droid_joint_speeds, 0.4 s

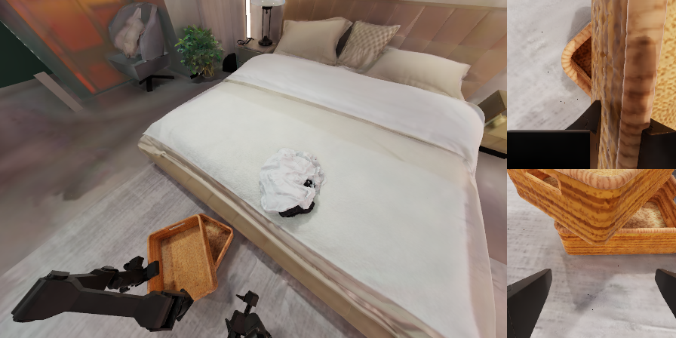R joints 68 158 33 84 -24 -20, 67 93 275, -11 79 -60, 99 15 2, 85. L joints 114 145 61 -18 8 55, -89 508 235, 21 -14 -97, 84 -49 25, 8. Camera 238 92 1154, 45 34 -82, 59 -81 -1

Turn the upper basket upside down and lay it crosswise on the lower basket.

[0.00, 0.00, 0.00, 0.00, 0.00, 0.00, 0.00, 0.03, -0.11, -0.41, 0.29, -0.02, 0.10, 1.00]
